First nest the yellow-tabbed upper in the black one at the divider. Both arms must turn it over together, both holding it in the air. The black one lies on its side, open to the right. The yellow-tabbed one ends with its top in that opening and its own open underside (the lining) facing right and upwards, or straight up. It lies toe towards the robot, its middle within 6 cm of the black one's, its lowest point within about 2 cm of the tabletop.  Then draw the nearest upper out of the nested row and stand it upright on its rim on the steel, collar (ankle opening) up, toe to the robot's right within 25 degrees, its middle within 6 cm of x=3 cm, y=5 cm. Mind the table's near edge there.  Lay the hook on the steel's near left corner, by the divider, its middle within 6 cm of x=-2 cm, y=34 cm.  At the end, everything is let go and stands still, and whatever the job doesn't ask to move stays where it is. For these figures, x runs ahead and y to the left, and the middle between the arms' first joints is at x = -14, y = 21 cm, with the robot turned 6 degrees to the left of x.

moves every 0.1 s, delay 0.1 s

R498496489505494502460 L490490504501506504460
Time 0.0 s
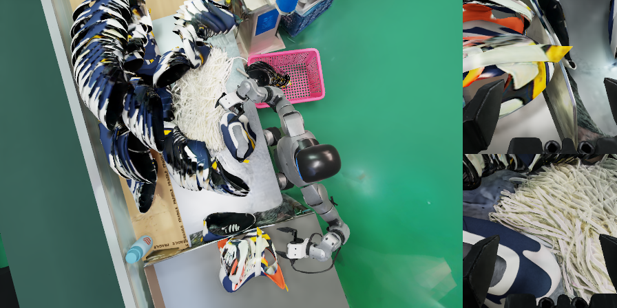C588 R483791303440560446436505577084e540788325 L540774176419558507506497600084e602771186

R497493477509489504460 L480479508502512508460
R496490470513485506460 L474472511502516511462
R497491469514484506474 L474471512503516512481
R499492470515484505486e484480506 L475469512502516512493
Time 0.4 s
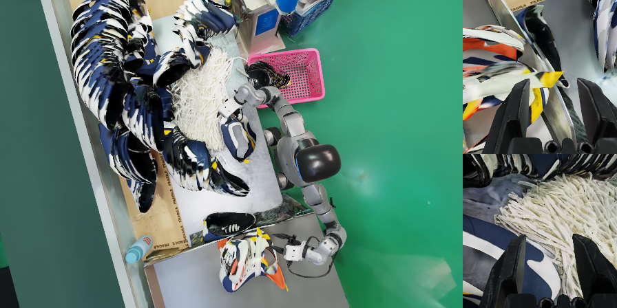C588 R482789295444562445427494568034e536786325 L533766178415550518519497598037e598769183

R500494471515484505495e485478506 L476467512502515512500e487483493
R502498480509489502500 L485479508501510508500e494487497
R502499481508489503500 L486478509502510509500
R502498479510488504500 L483473512501511512500
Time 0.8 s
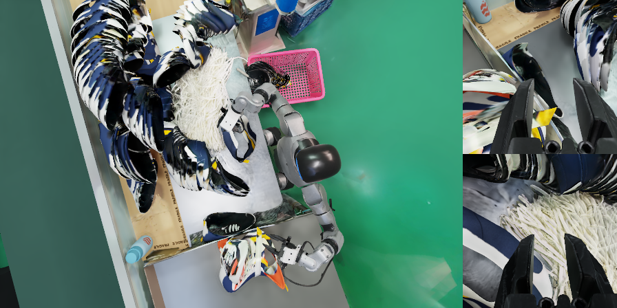C588 R482787287450568447417481553025e531779326 L526757181414539532534499594033e594765180

R503498474513484505500 L480470516502514515500
R504502473513484503500 L480472519502515516500
R505506474513484502500 L481474520503515517500
R506507475514483501500 L482474521504514517500
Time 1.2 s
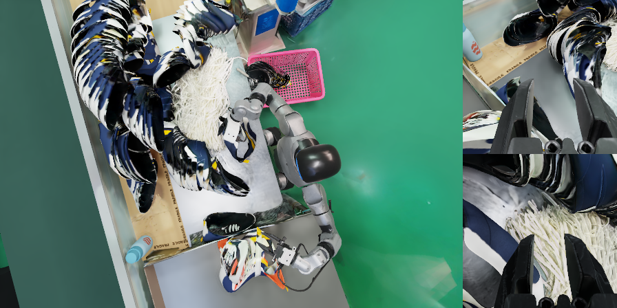C588 R483787278456573448411471534025e525775325 L519748186415524546548504588033e590762179

R506508478514484501500 L485472517506511518500
R506509481515484501500 L487470514507510519500
R507512485513485501500 L489469509509508521500
R508512487512485501500 L490468507510507521500
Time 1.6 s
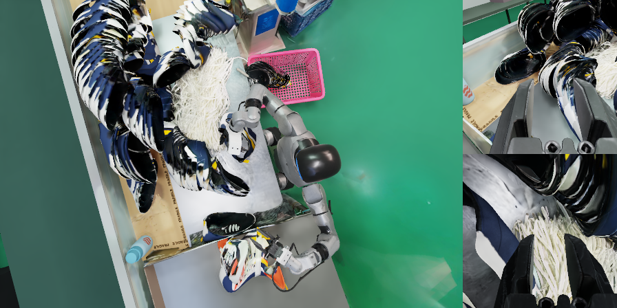C588 R486790270466581453407466509025e520770322 L513740191418504558558509581033e588759178

R511513489509485500500e496492498 L493471504511506521500
R511512490506484500500e499494500 L495473503511505521500
R516514490503483497500 L496475502511505521500
R517513490501482497500 L496475503511506521500
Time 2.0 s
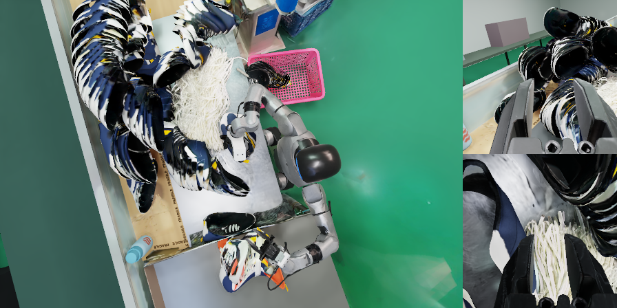C588 R491795266476587457406468488025e518768321 L510733192424479562560513579033e585758178

R517511492500483497500 L497477505510507519500
R516509493499485497500 L495484505510506515500
R513506493498487498500 L489502503509505506500
R507502495498492499500 L489509503504503500500
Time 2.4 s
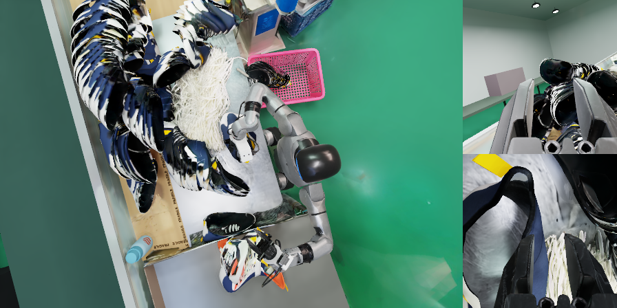C588 R497800264489588454409472470025e520769322 L510723194439453564563520575033e579758177

R506501496499493499500 L495500506500502502500e486519498
R506501496499494499500 L498494507501502504500e485519499
R506502496499494499500 L500489507501503507500
R505502497498495499500 L502487507499502507500
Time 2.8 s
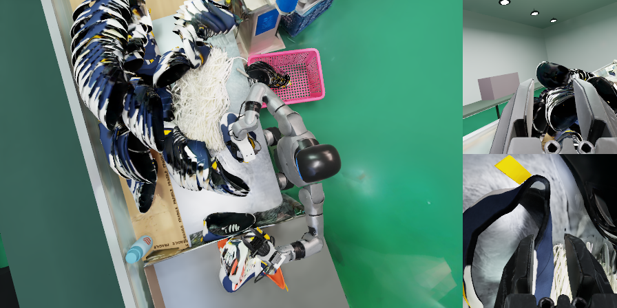C588 R500802263495588453411474462025e521770323 L506725195442449564566517573033e574766176

R505502497498495500500 L501490506500502506500
R504501497498495500500 L500493507500502505500
R503499496498495500500 L500492507501503506500e486510502
R502499497499497500500 L501492506500502505500e488510502
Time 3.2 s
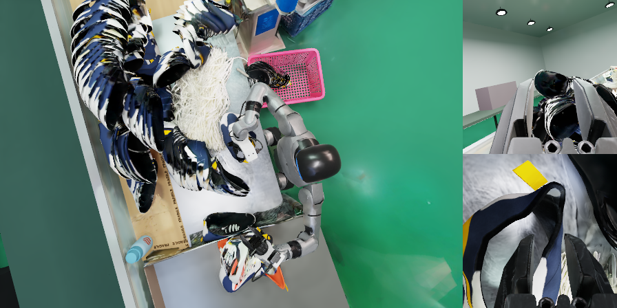C588 R502804263499587452413476457025e522771323 L506723197447445564567519572033e570769176

R501499498 L502493503499501504500
R500498499 L504492502498499503500
R499497498 L505493502499500503500
R498497498 L505493503
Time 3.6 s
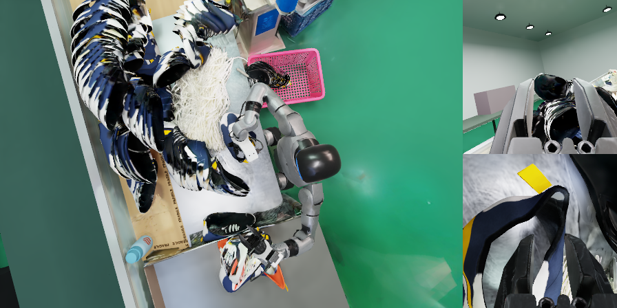C588 R503804262501587452413476456025e522772323 L505723197448443564567520572033e567771176

R498497498 L505493504
R499498499 L504495503
R499498499 L502497502
R499498500 L501498501
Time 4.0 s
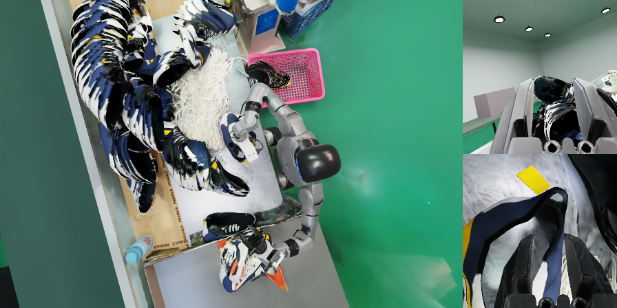C588 R503804262501587451414476456025e522772323 L506722198450443565567521571033e567771176

hold
hold
hold
hold
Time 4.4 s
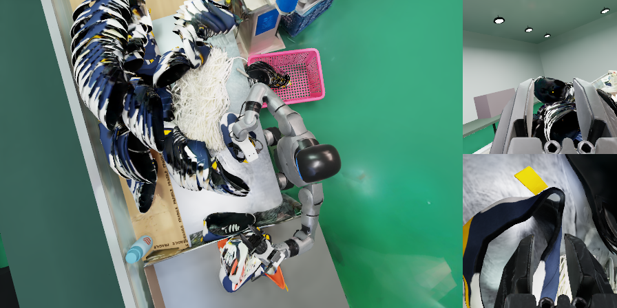C588 R503803262500587451414475456025e521772323 L506721198450443565567522571033e567771176

R497507495
R494512491
R492513491
R492512494
R494511495
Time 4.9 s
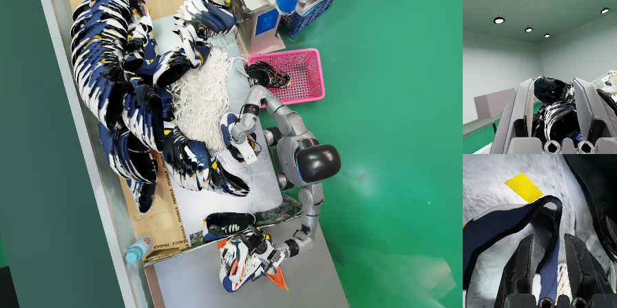C588 R502806259502587451414476455025e520774321 L506721198450443565567522571033e567771176

R495510495
R495507496
R496505496
R496505496
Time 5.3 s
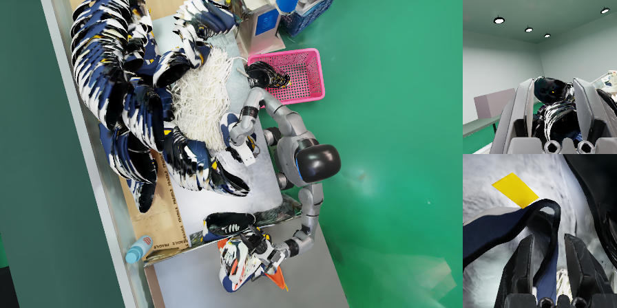C588 R501809258502587451414477456025e519775319 L506721198450443565567522571033e567771176

R497506496
R497506497
R497505497
R497503498
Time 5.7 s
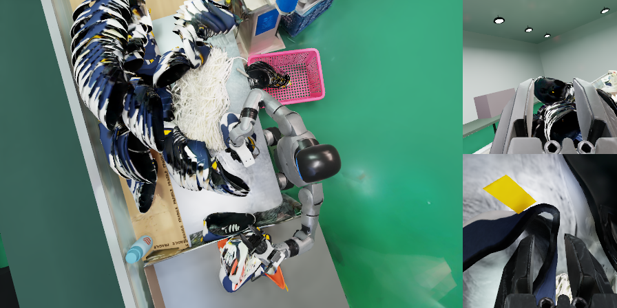C588 R500811257501587451414477456025e519776318 L506721198450443565567522571033e567771176

R498502498
R498500499499500501475
R498500499499500501475
R498500499500500501487
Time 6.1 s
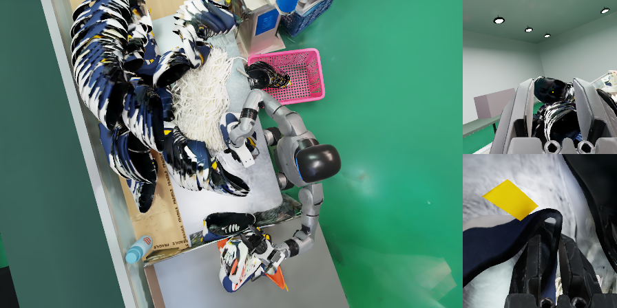C588 R500812256501587451414476456013e519777318 L506721198450443565567522571033e567771176

R498500499500500501489
R498500500500500501489
R499500500500500501489
hold
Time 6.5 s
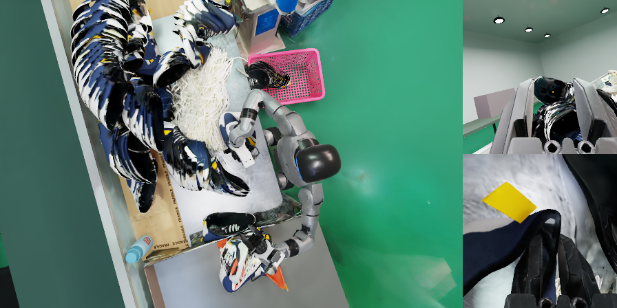C588 R500812256501587451414476455012e519777318 L506721198450443565567522571033e567771176

hold
hold
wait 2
R500485499 L499498498502501503500
R499470497499500500490 L498497496505502505500
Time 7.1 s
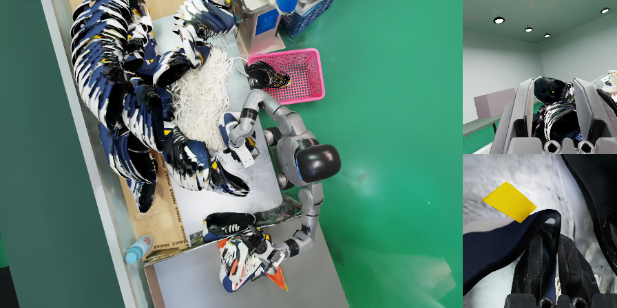C588 R499812256500587451414475456012e518776318 L506721198450442565567522571033e567771176

R500459497498501499490 L498497494507502507500
R503473498 L498500495505501504500
R505473499 L498499495505502505500
R506468499499500498490 L497497495506502506500
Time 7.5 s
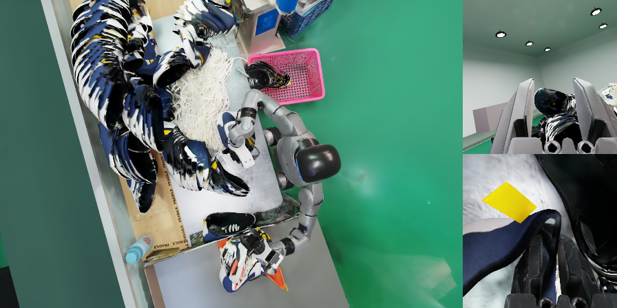C588 R499800255498586449414473457012e515771317 L505720197456435562567522571033e563774177

R506460498 L497497494507503508500
R505460495497501498490 L497498494506502507500
R504460492496502498490e491473493 L497498494506502507500
R503464491495502497490e493473494 L497498495506502506500e484509508
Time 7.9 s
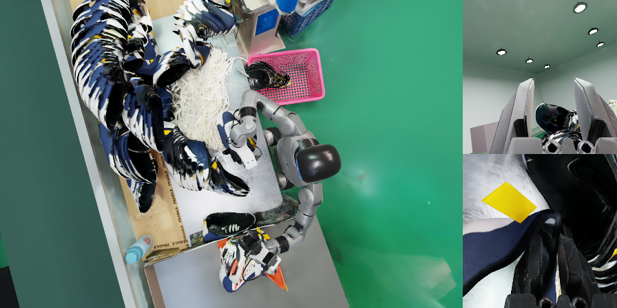C588 R499786253497585447415470457012e512765314 L505719195464427558567522571033e558776179

R500468486494503497490 L496499497506503506500e484509509
R496471481493504497490 L497499497505502506500
R492470478493505498490 L498498497505502506500
R492470478493506498490 L496499500506503507500
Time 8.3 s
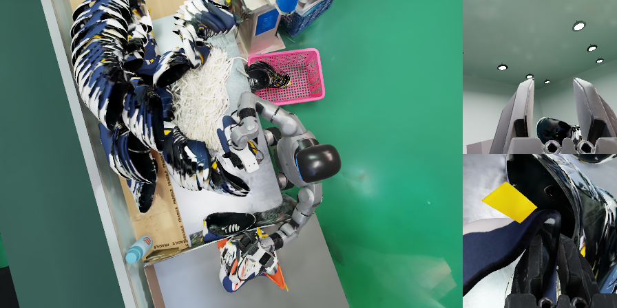C588 R499774247494580440415465461012e509757310 L503718193471420553567522571033e553779182

R493470477493506499490 L494500504506504508500
R494471477493506499490 L492501506506503507500
R496470477494506499490 L489503510507504508500
R497469477494506499490e499475479 L488504514508505509500
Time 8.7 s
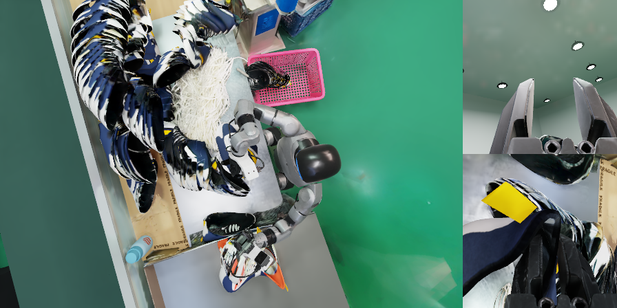C588 R498763238491574434413461468012e506751301 L502718193481413546568522570033e547780186

R498470479495506499490e501476480 L488504515507504509500
R501471480496505498490 L490507516508503509500
R501469480496506499490 L492509517510502509500
R499473485497506499490 L495508515509502508500
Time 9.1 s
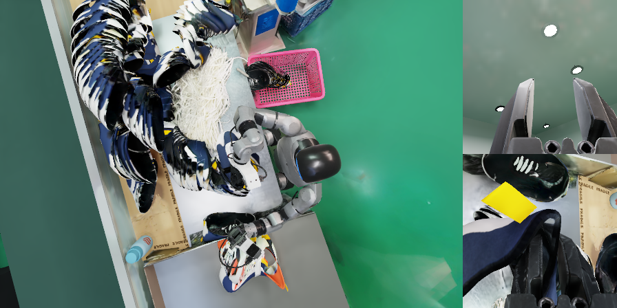C588 R498751230486570430413457475012e506742294 L498720196493407535568521570033e539782193

R498472488498508499490 L500510514510500508500
R499468489498509500490 L503513515513499508500
R500476493499507499490 L504510513510499506500
R499477494499508499490 L507510512511498507500
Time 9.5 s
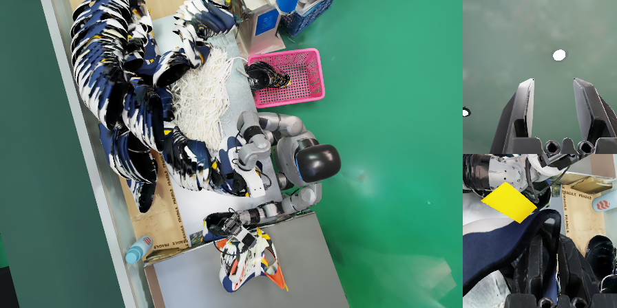C588 R499739225479566428413454483012e510733287 L497724200501402519566515573033e535785202

R500471492498509499490 L507513514513498508500
R500476493498507499490 L505511514510499506500
R497476493499508499490 L506511512510498506500
R498472492499509499490 L506514513513498507500
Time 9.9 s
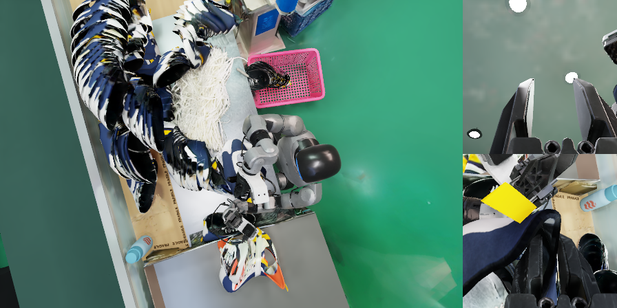C588 R500730222473564429412453491012e515726283 L499728201509400503562508578033e533788210

R499476493499507500490 L504512514510500505500
R495480496499507499490 L504510513510499505500
R496481496499507499490e523484490 L505507517509499506500
R497479495499507500490e525484489 L503507517510500505500
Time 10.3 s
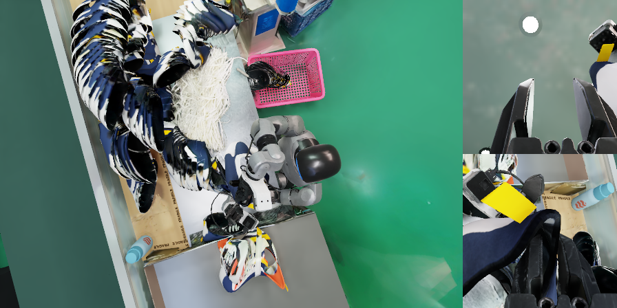C588 R501721219466563430413450497012e522720278 L500733204515402489559500581033e532789217

R496489498499505498490 L502500518505500504500
R494496500500504498490 L501496520502501503500
R497498501500502498490 L500494521500502502500
R499497500 L500495520500502502500
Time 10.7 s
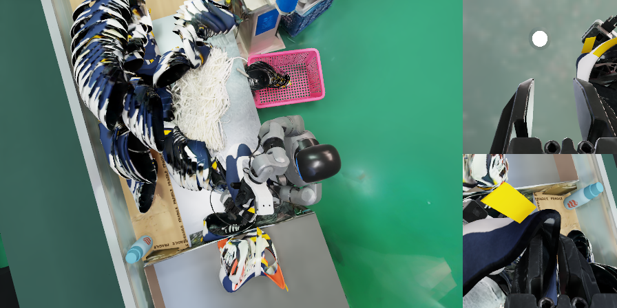C588 R500716218463562430413450502012e528716276 L501734208519404481557495582033e531787223

R498497501 L500495518499502502500
R498498501500503499490 L500495517499503502500
R497498501 L500495515499503502500
R498498501 L501495516499503502500
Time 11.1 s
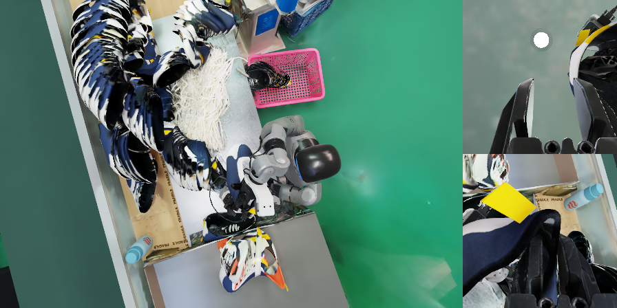C588 R501715217463562430413450502012e529716274 L500733211519404479557494582033e530786226

R497498502 L501495516499502502500
R497498502 L501496514499502502500
R497499502e505497502 L501496512498503502500
R497500502e504497503 L502496510498503502500
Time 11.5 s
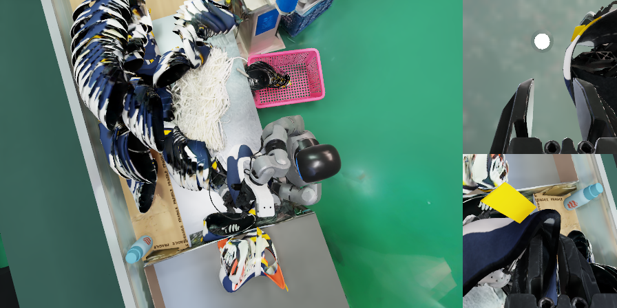C588 R501714217462562431413450503012e530716274 L500733213520404478556493582033e530784227

R499501502 L502496510498503502500
R497501502 L502496510498503502500
R498500502 L502496510498503502500
R498500501 L502496509498503502500
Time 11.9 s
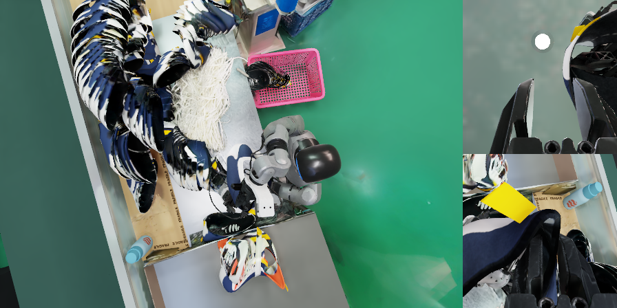C588 R500714217462562431413450503012e531715274 L500733214520404478557493582033e529784228

L502498505
L501499502
hold
hold
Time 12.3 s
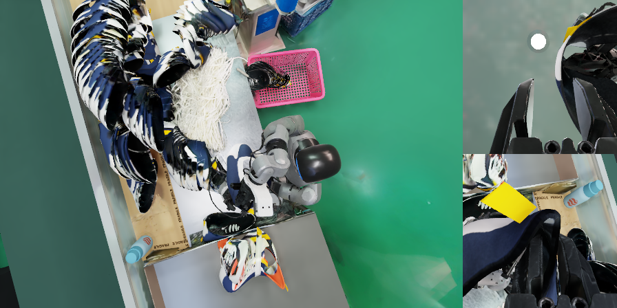C588 R500715217462562431413451504012e531715274 L500732215521404479559495581033e529784228

hold
hold
L501491501503497496500
L503482501507495492500
L506477504504495494500
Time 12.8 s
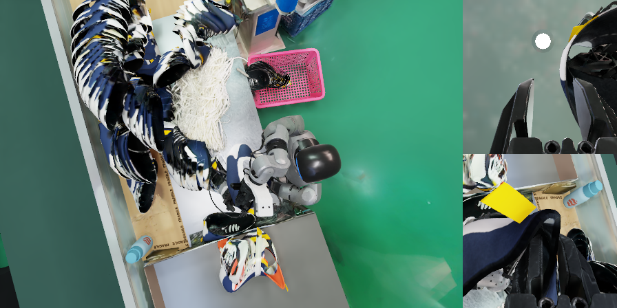C588 R500715217462562431413451504012e531715274 L500730215518405476558490581033e529784228

L506478503502496497500
L503487501
L503494501
L502499500499499500468
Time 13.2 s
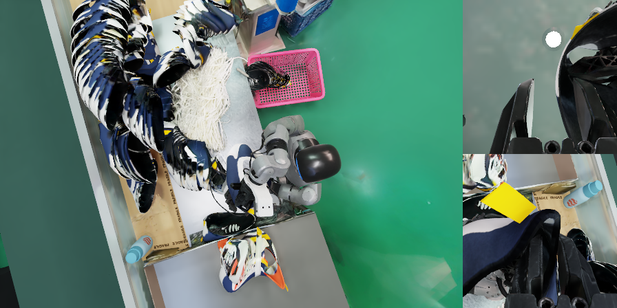C588 R500714217462562431413451504012e531715274 L501724215514405472555484582033e529783228

L502499500499499500468
L501500500499499500482
hold
hold
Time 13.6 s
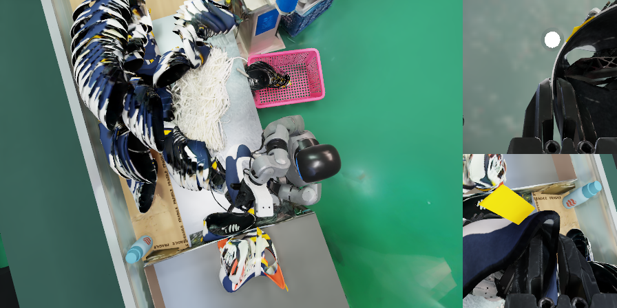C588 R500714217462562431413451503012e531715274 L501724215515405473555485582005e529783228

hold
hold
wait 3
R492498502493501497490 L492498500493500496496
R484496504486501493490 L485495499486501492496
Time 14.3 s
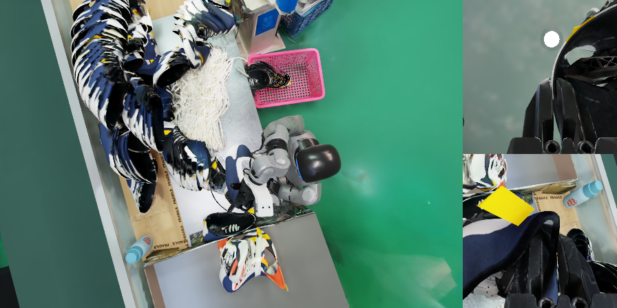C588 R500715217463562431413452504012e530715275 L501724215514404475554486583005e529783226

R479495505481501491490 L480494500482502490496
R479495505480502490490 L480493501482503489496
R479496505480502490490 L480493501483503490496
R480496505480502491490 L480494502482503490496
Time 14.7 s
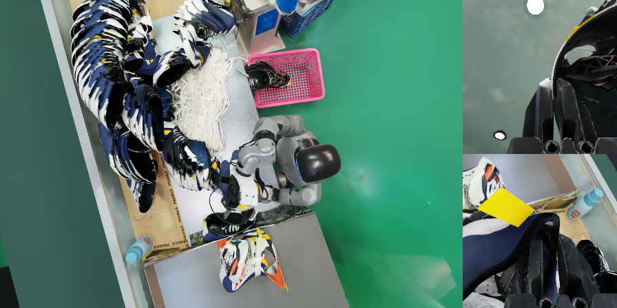C588 R492714219468550420408465515011e522719280 L494722215501400497554498584005e530785218

R480497506480501491490 L480495503482503490496
R481497507480500491490 L481494503482503490496
R483496508480499491490 L483493505483501490496
R485494508480498491490 L485492505483500490496
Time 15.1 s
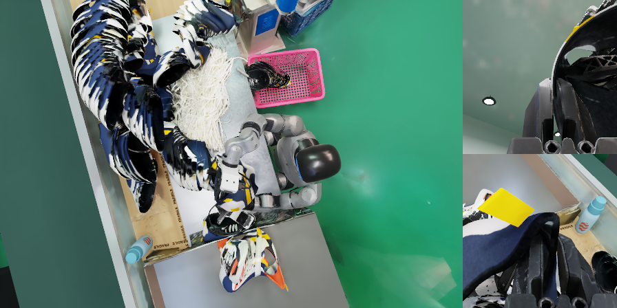C588 R483716222472536411404483523011e514727285 L486722216487403520557509582005e531783209

R487493508480496491490 L487491506483498490496
R487493509479496491490 L489490507483497490496
R487494509479495491490 L489491508483496490496
R488494509479495492490 L489491508483496491496
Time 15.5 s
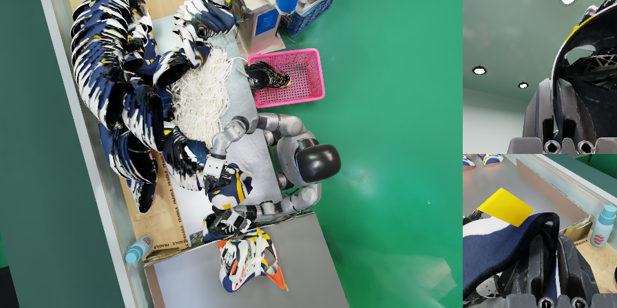C588 R476717225479519404403503522011e508735289 L480722218471413540557518580005e532780201

R488494508479495492490 L489490507483496491496
R488495508479495491490 L488492507483497490496
R488497507479495491490 L489493506483496490496e501483491
R488498507479495491490 L489494507483496490496e500482493
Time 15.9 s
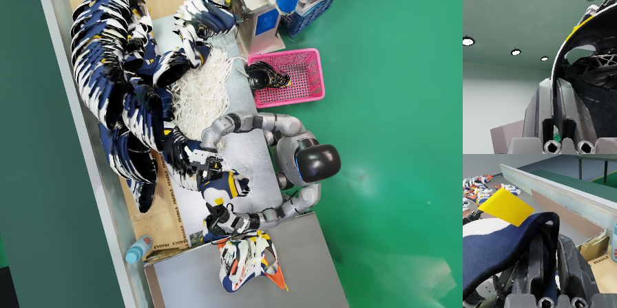C588 R470719228484499401404522515011e505744291 L475721221457429556556528578005e534774195

R491498507479494492490 L492495507483496491496
R493497507479494492490 L494494507483496491496
R496500508479493492490 L496497509483495491496
R497501509479493492490 L497497510483495491496
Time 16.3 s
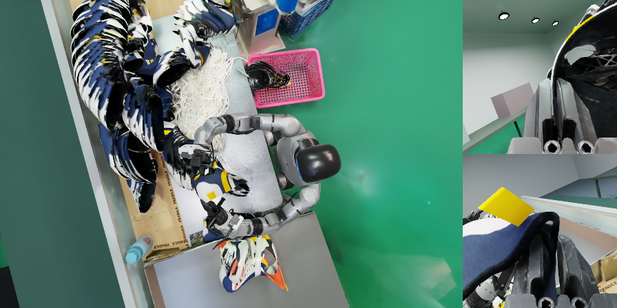C588 R465723230488479403407538503011e504753291 L470722223444451567556537574005e535768192

R499501509479493493490 L499498511483495491496
R499501509479493493490 L499498511483495491496
R499502508479493492490 L499499510483495491496
R499502507479494492490 L499500510483495491496
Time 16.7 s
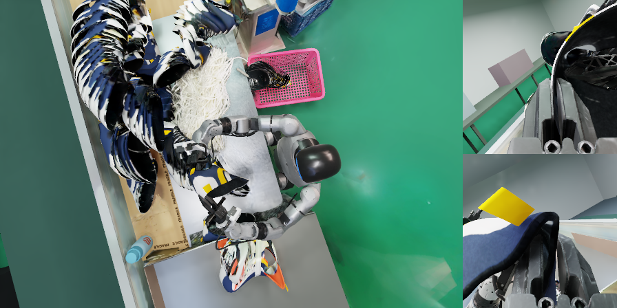C588 R462727233491458409414549486011e504762290 L468725226434475571557545569005e537761190

R501498505486496496490 L501498506490497495496
R502497504487496497490 L502497505491497496496
R502497504487496497490 L502497506491497496496
R502498504486496496490 L502498506490497495496
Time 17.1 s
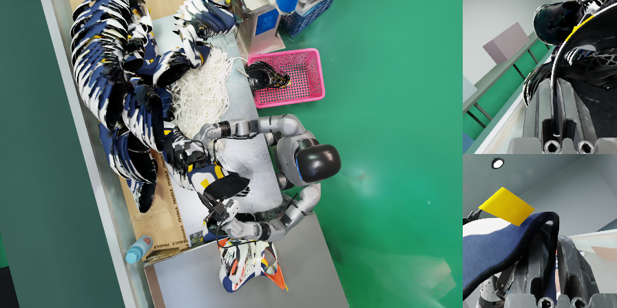C588 R461731234491445417420554473011e504768288 L467727228428493569557551564005e537756189

R502495503490498498490 L502496504494499498496
R503494503491498499490 L502495503496499498496
R503494503491498499490 L502495503495499498496
R502495503490497499490 L502496504494499497496
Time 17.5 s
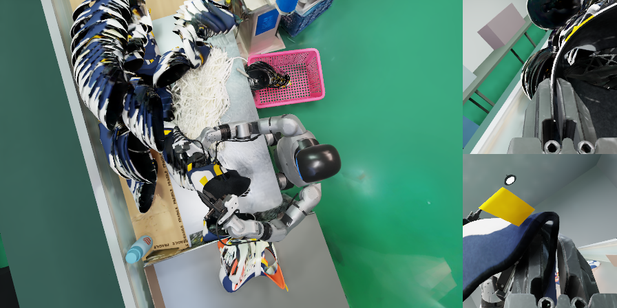C588 R461733234490438422424555465011e505771286 L467728229426504567558554561005e537752190

R502495503490498498490 L502496504494499497496
R502496503490498498490 L502497503495499497496
R503492503492499500490 L503494503
R502489503495500502490 L503492503
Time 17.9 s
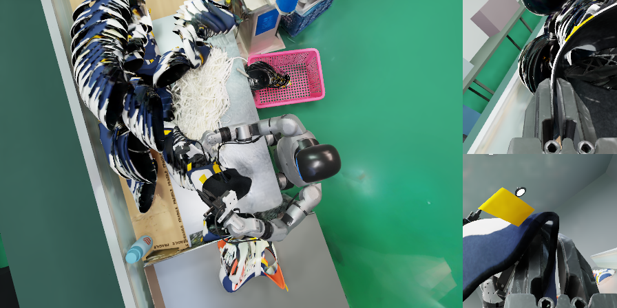C588 R461736234489432427428556458011e506773284 L466730230425514564560556558005e537749191

R502489503497500503490 L503492502
R503488503497500503490 L503491502
R503488503497501503490 L504490502
R503488503497501503490 L503491502
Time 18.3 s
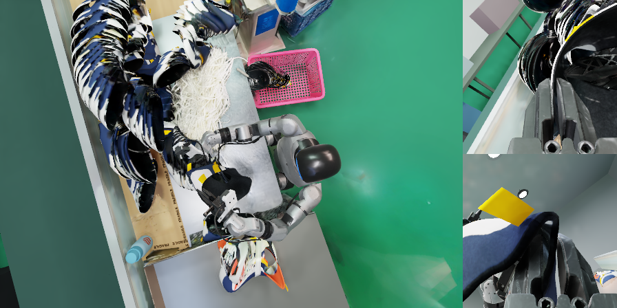C588 R461736234489431428429556457011e506773284 L466730230424515564560556558005e537748192

R503489503497500503490 L503493502
R502493502 L502496501
R501496502 L501498501
R501497501
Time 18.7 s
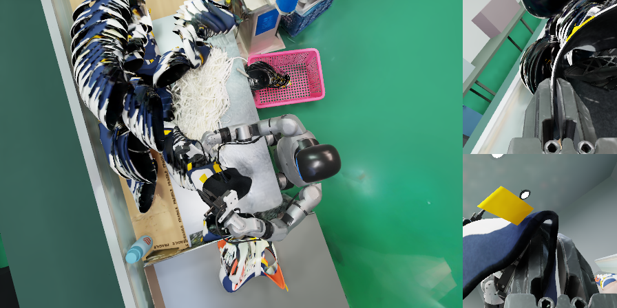C588 R461734234490430429428554457011e506773284 L467728230425513565559556558005e537748192

R501498501
hold
hold
R500499500500500500514
R500499500500500500511
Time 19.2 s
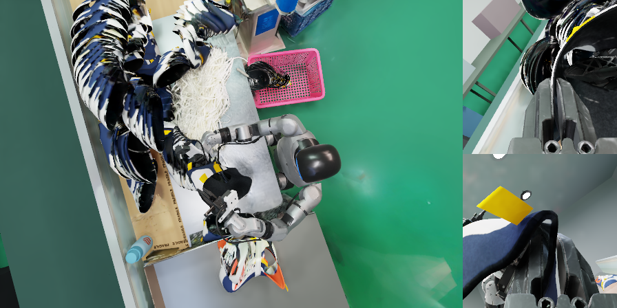C588 R461733235490429430428553456012e506772284 L467727230425513565559557557005e537748192

R500500500501500500508
R501502498
R501502498
R501502498
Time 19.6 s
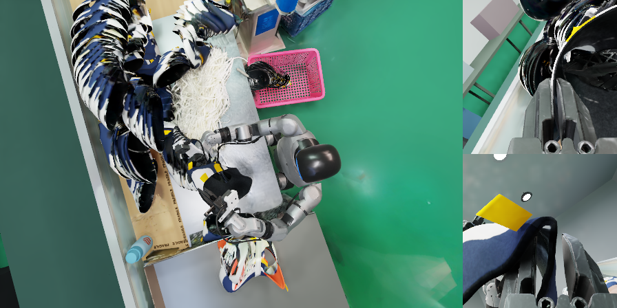C588 R461733235490429431428553456021e506773284 L467727231426513566560556557005e537748192

R502507505
R503512512
R503514517
R502512517
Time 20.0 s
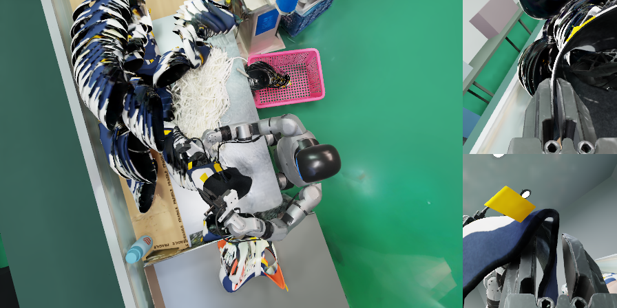C588 R462735237490430429427554457021e506774286 L467728231426513566560556557005e537748192

R501510514
R500506509
R500506508
R500507507
